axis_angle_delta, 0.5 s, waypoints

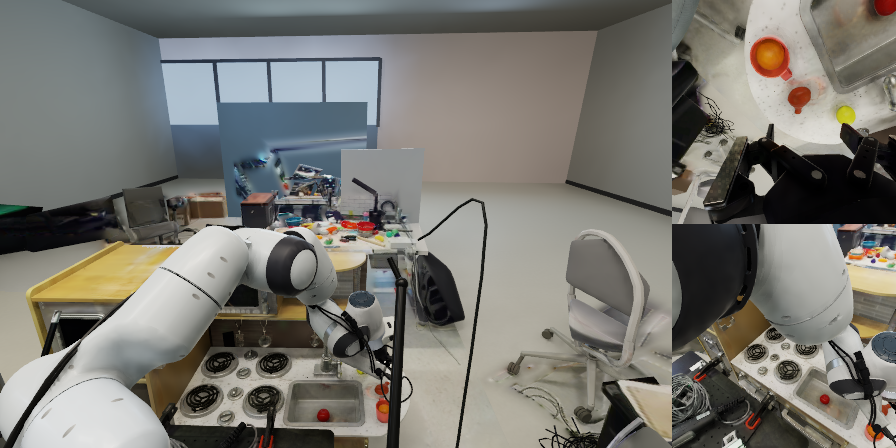R 609 -406 111, 32 -19 -93, 50 87 -1, 89. Camera -281 -329 884, 95 7 -30, 8 -100 0

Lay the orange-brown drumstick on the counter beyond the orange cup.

done
